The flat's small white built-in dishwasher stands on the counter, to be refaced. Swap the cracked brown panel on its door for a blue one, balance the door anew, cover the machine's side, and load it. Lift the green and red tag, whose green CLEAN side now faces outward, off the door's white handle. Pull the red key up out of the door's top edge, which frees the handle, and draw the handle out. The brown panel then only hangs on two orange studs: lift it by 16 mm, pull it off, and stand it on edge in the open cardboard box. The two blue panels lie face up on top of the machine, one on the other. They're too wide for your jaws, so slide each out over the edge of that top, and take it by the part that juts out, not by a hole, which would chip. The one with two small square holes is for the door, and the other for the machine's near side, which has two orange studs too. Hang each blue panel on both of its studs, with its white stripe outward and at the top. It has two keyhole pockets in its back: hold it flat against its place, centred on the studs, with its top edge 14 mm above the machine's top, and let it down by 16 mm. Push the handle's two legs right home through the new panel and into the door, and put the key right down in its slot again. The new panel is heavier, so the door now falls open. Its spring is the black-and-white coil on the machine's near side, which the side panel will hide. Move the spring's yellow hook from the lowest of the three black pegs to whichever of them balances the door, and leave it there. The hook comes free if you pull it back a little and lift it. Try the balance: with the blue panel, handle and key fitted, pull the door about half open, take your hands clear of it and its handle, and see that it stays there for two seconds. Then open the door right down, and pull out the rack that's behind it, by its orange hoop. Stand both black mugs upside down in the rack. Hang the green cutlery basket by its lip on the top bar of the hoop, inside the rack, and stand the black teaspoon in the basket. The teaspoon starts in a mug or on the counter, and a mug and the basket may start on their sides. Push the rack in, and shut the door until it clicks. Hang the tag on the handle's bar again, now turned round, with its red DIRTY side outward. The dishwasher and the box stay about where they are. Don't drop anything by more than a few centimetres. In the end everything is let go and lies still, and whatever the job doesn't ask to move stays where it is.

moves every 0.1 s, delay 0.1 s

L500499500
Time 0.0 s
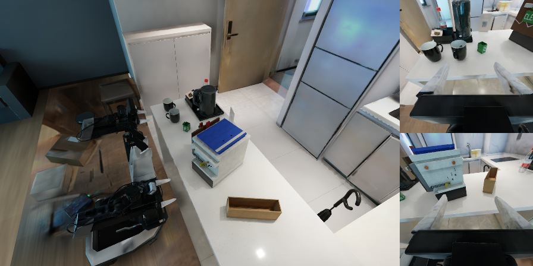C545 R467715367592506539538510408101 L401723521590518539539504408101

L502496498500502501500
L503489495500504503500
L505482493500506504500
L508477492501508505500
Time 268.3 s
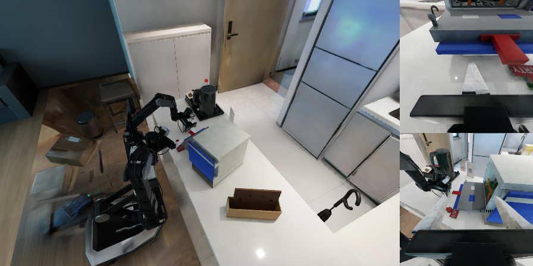C545 R466699445564518574576500435101 L494754502563525427424500435000

L505501494
L505501495
L506500495
L506500495
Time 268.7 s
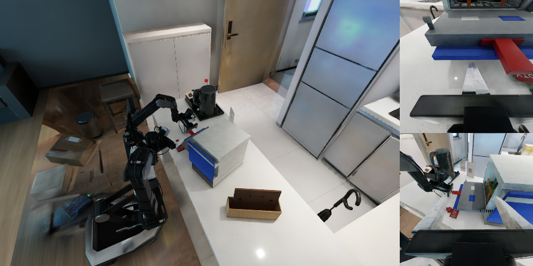C545 R466699445564518574576500435101 L497754499563526427424500435000

L504500497
hold
hold
hold
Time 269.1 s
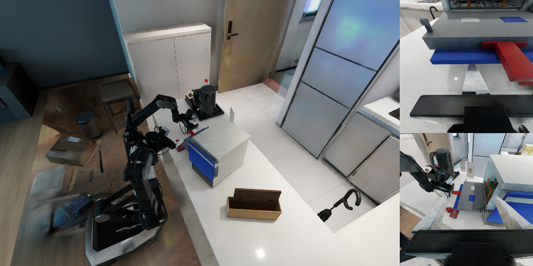C545 R466699445564518574576500435101 L498754498563525426424500435000

hold
L500490502
L500481502
L499467503501500499500
L499459505502500499500
L500454503
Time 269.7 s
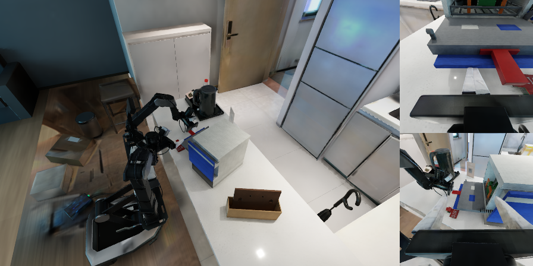C545 R466699445564518574576500435101 L497748498562528427424498435000

L502449501502500498500
L505449498
L507449495502500498500
L510452489
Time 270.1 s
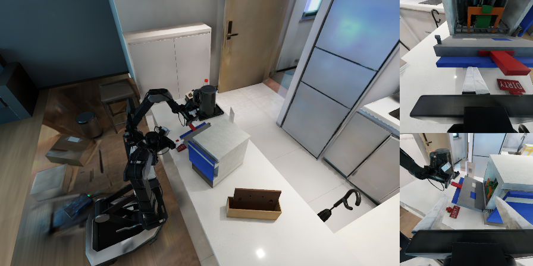C545 R466699445564518574576500435101 L498732498562530427424498435000

L512453485501500498500
L515456481502501498500
L516458479
L518461476501501499500
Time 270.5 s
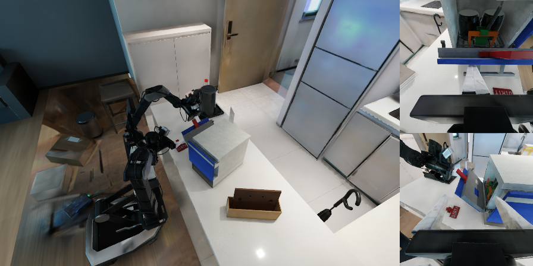C545 R466699445564518574576500435101 L503718493562532428425499434000

L519465474
L519471473501501499500
L519478475
L515485479501502500500
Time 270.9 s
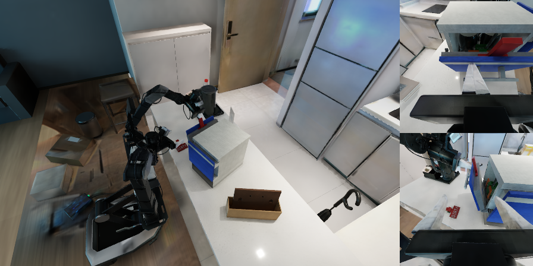C545 R466699445564518574576500435101 L510705485563532429425500434000

L512489483
L506495491
L505496492
L505497493
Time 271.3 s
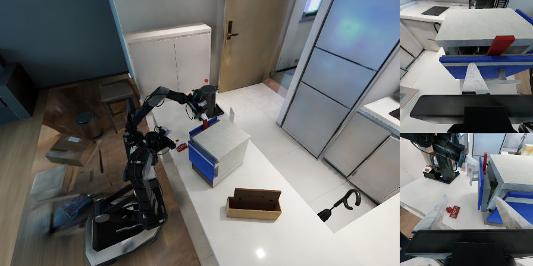C545 R466699445564518574576500435101 L514702479562533428424500435000

L506497491
L503498494
L503499494
L504499492501500500500
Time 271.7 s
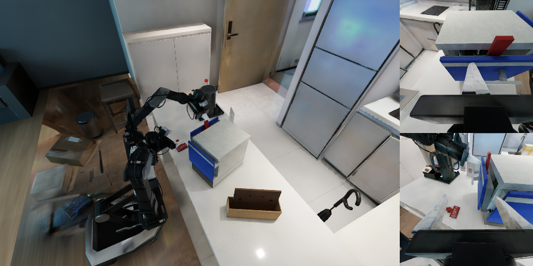C545 R466699445564518574576500435101 L516701478562533428424500435000

L505498491
L505498491
L503499494
L501500497
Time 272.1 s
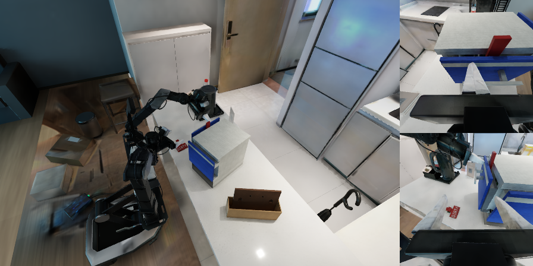C545 R466699445564518574576500435101 L518700475562534429424501435000

L501501497
L501501497
L501501497
L501501497
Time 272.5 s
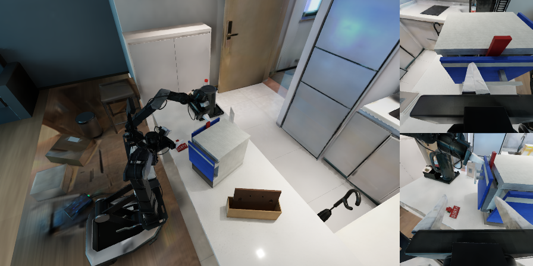C545 R466699445564518574576500435101 L518700475562534429424500435000

L501501497
L501501497
L501501497
L492496508500500501500
L482492519
L476487529499498502500
L484487525
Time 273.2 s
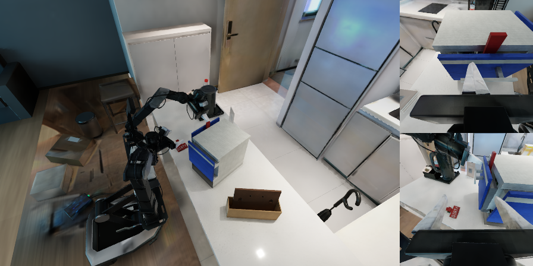C545 R466699445564518574576500435101 L514699478561535429424499435000

L489495516498494506540
L490505510496491513540
L490509509495489516540
L491507507495489515520
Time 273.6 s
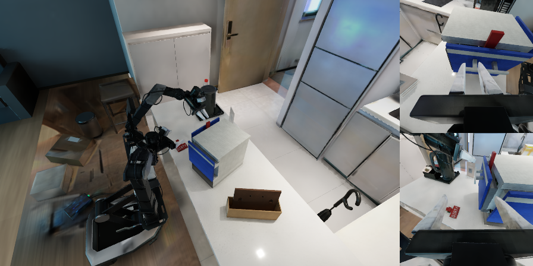C545 R466699445564518574576500435101 L510698484564539433432488428037

L491507506494488515507
L490508505494488515500
L489509503494489515500
L489509503494489514500
